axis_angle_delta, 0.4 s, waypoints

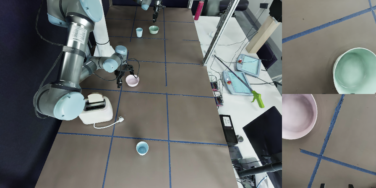R 201 -430 127, -16 -13 -98, 31 -95 8, 40. L 479 595 100, -9 -23 -97, -35 -90 25, 40. Camera 418 -1135 1015, -3 58 -82, 100 6 1

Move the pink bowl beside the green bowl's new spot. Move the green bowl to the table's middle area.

right position: 10.8 7.1 -2.0; rotation: 0.86 0.51 0.05 19.2; gripper: 4.0
left position: 0.0 0.0 0.0; gripper: 4.0
